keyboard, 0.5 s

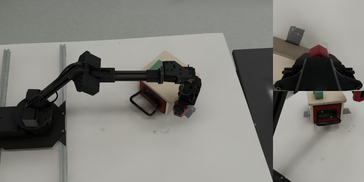R 133 907 522, -4 100 0, -36 -1 -93, 38. Camera 1043, 0 84 54, 100 0 0

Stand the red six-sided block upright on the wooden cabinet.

> a19 f1 w69 i1 q8 x38
